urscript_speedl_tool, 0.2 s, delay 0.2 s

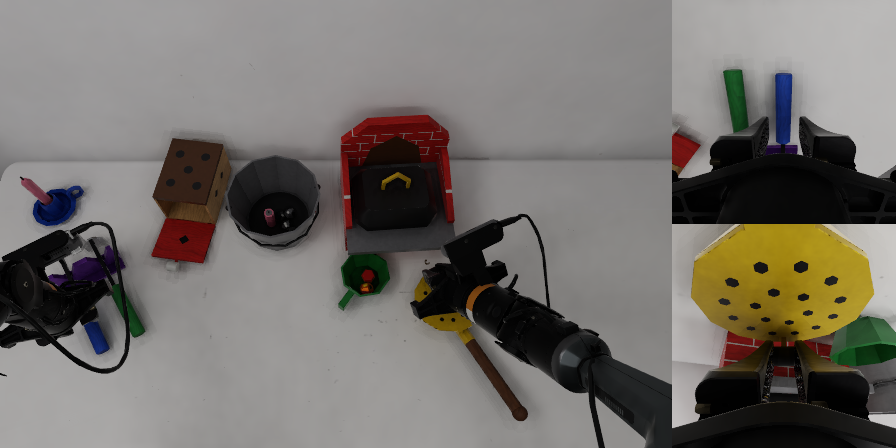R 148 718 265, -29 76 58, -90 -1 -44, 16. L -381 715 194, -8 99 12, -85 -1 -53, 31. Camera 776, 0 90 44, 100 0 0

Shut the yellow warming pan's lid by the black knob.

speedl(in_tool([-0.001, 0.002, 0.002, 0.00, 0.00, 0.00]), a=5) # right
rq_move(228) # right
speedl(in_tool([0.000, 0.000, 0.000, 0.00, 0.00, 0.00]), a=5) # left
rq_move(175) # left
